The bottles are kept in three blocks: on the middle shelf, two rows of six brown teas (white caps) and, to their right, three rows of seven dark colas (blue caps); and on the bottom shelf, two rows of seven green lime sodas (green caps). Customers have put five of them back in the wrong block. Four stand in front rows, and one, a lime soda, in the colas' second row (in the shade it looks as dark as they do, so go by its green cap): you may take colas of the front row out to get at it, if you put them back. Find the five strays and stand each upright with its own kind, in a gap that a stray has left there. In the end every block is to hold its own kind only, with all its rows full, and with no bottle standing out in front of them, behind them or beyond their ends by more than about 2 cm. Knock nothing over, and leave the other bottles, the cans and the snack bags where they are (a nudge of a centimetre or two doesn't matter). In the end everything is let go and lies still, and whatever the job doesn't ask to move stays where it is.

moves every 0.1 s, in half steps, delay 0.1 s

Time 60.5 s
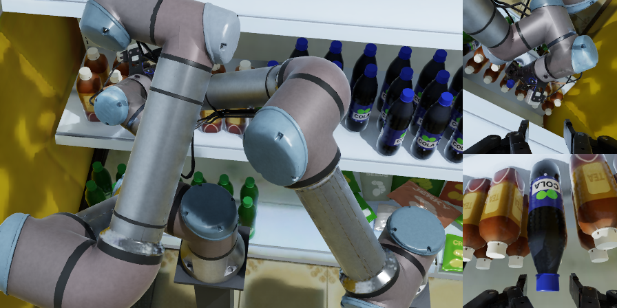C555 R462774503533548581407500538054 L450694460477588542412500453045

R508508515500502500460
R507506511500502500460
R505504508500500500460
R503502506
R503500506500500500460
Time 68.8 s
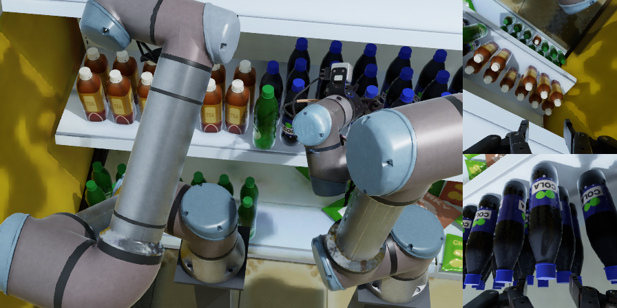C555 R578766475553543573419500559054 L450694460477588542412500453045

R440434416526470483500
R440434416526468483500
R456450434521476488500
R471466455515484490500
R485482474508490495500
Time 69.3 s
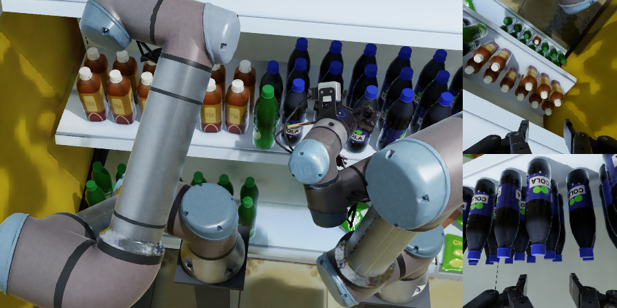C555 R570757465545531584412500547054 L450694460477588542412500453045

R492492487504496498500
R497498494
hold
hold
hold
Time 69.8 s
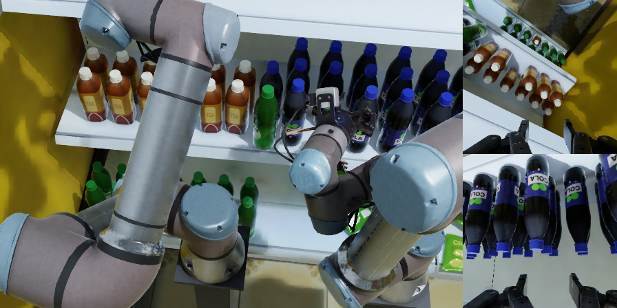C555 R570756463544529585411500546054 L450694460477588542412500453045

L494506499500496502500
L476524499495490509500
L449548496488480519500
L416576489480468534500
L381600481471458549500
L352616470465450564500
L328620457459446579500
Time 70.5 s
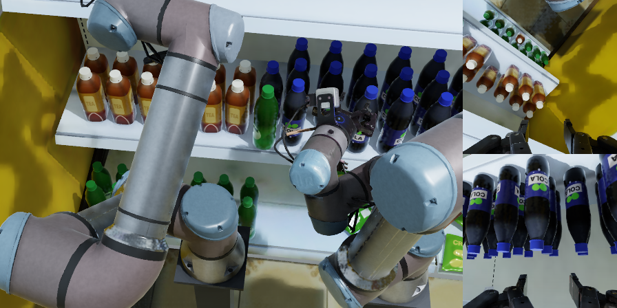C555 R570756463544529585411500546054 L439704458458586530421482441045

L313614444456448591500
L308600437453454604500
L310584437452466610500
L323572443452482612500
L342564457450500610500
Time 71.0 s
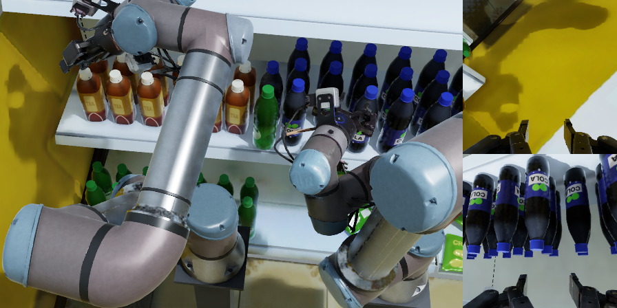C555 R570756463544529585411500546054 L408721449414550494464431437045

L364566475449516602500
L388578492446532591500
L412596506444544575500
L435618513444552557500
L455638513446556538500
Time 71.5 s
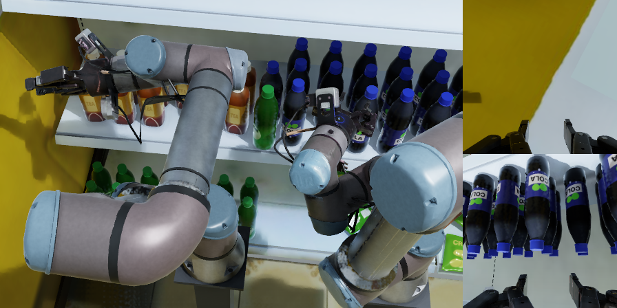C555 R570756463544529585411500546054 L392731447400507499494409460045

L473652507448556522500
L486656500453552509500
L497650490458546499500
L502632486465536494500
L504602485475526493500
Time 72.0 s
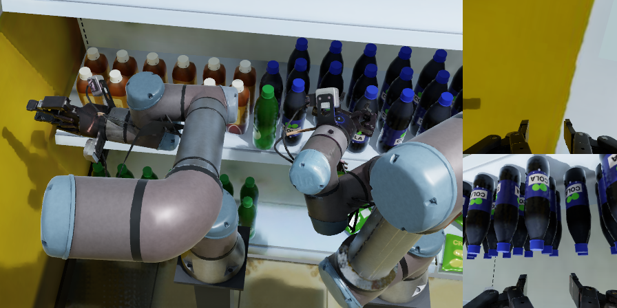C555 R570756463544529585411500546054 L388753448403501525495401485045

L505568487483516494500
L503540492492510497500
L501522494496504498500
L500510496
L500506498
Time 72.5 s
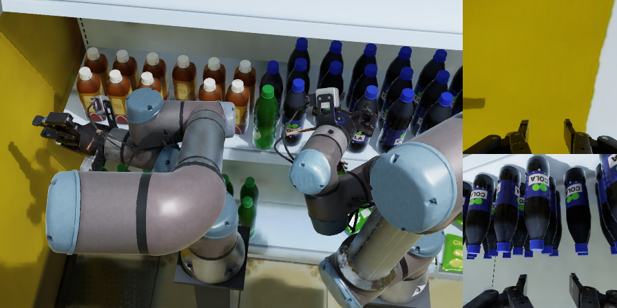C555 R570756463544529585411500546054 L389761446405505531492401492045

hold
hold
L500504502
L499510510500504498500
L499520524502506496500
L498534540503512492500
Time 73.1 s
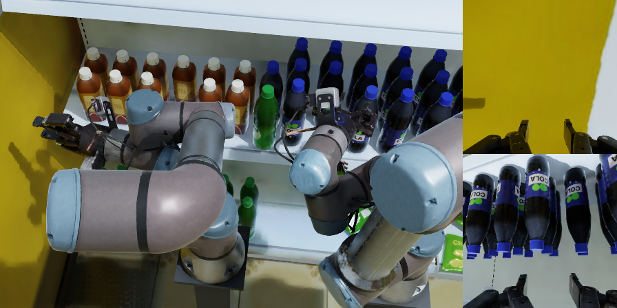C555 R570756463544529585411500546054 L389762447405506532491401492045

L497550559505516487500
L496568573506520483500
L495590585507522477500
L494612591509526471500
L495638595512526464500
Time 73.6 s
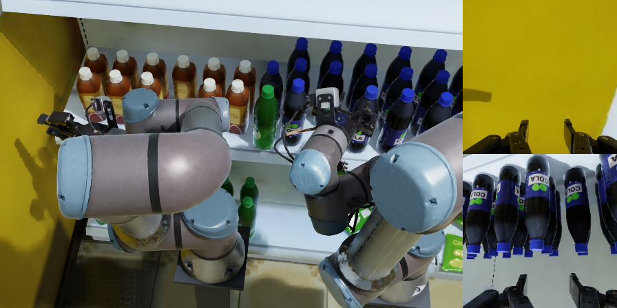C555 R570756463544529585411500546054 L388772457410512541483402491045

L494662593513528458500
L497684585515528452500
L502706574516528446500
L509724559517526440500
L517738542519524434500
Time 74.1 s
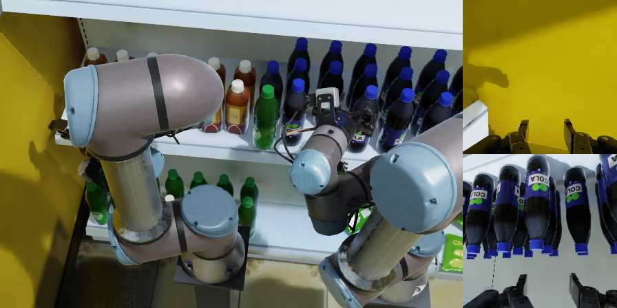C555 R570756463544529585411500546054 L388798470422529555459410489045

L527746523518522430500
L541750504520520425500
L555748486522516423500
L569742468521514421500
L581730455521510421500
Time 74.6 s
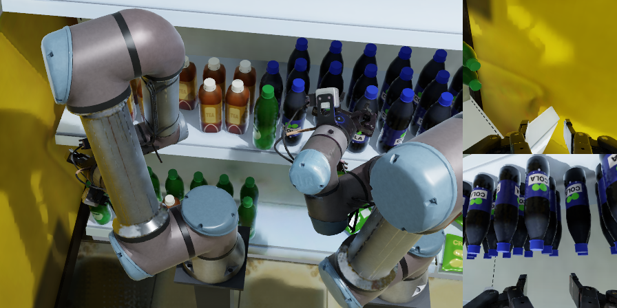C555 R570756463544529585411500546054 L393835472443549566427433487045

L592712443522508423500
L602692436522506425500
L605670434520504429500
L605646434519502435500
L602622438518500442500
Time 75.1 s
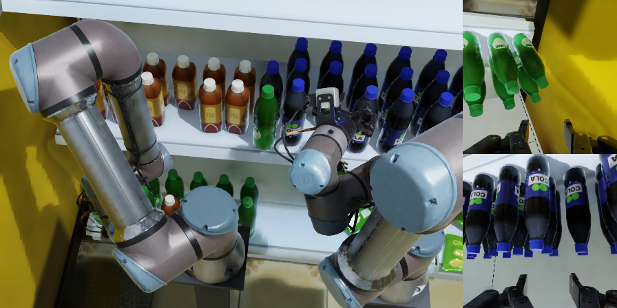C555 R570756463544529585411500546054 L407865463467559574407468484045

L591598446515500450500
L576574455512500460500
L557550467509500471500
L536532480506500481500
L521518488503500490500
